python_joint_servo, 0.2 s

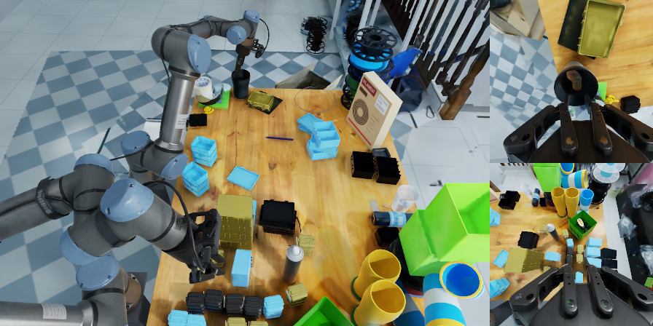R joints -72 -53 -112 -77 81 16, 369 -330 428, 48 -2 -88, -3 -100 1, 24. L joints -28 -124 -72 -77 102 72, 397 841 154, -22 4 -98, -20 -98 0, 36. Camera 426 -635 1159, 0 64 -77, 100 0 0
right.servo_j([-1.264, -0.926, -1.963, -1.343, 1.410, 0.271])
right.gripper.move(0.024)
left.servo_j([-0.489, -2.173, -1.255, -1.351, 1.784, 1.254])
left.gripper.move(0.036)

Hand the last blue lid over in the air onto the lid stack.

left.servo_j([-0.491, -2.165, -1.241, -1.369, 1.784, 1.253])
